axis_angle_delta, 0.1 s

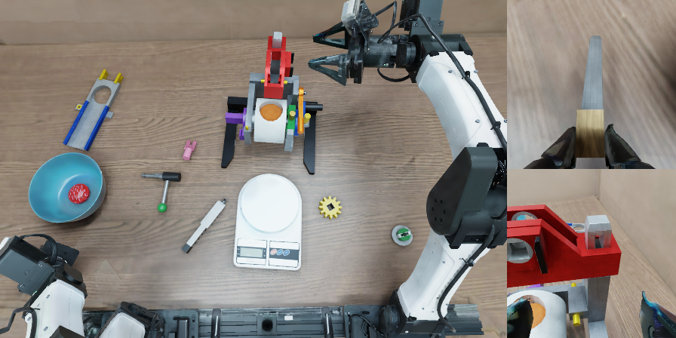R 501 -103 270, 23 94 -25, 97 -24 1, 60. L 139 485 54, 25 61 -75, 92 -38 0, 15. Camera 65 26 792, 35 0 -94, -3 -100 -1

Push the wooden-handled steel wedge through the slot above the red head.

right position: 0.0 0.0 0.0; gripper: 6.1
left position: 0.2 0.1 0.3; rotation: 0.53 -0.30 -0.80 0.6; gripper: 0.0
